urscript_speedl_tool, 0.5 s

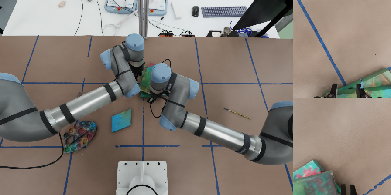R 67 762 270, 0 100 1, -61 1 -79, 10. L -39 763 411, 0 100 0, 48 0 88, 43. Camera 829, 2 94 34, 100 -2 0

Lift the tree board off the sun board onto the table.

speedl(in_tool([0.007, -0.058, -0.001, -0.01, 0.00, -0.10]), a=5) # right
rq_move(224) # right
speedl(in_tool([-0.003, 0.055, -0.001, 0.00, 0.00, -0.16]), a=5) # left
rq_move(128) # left
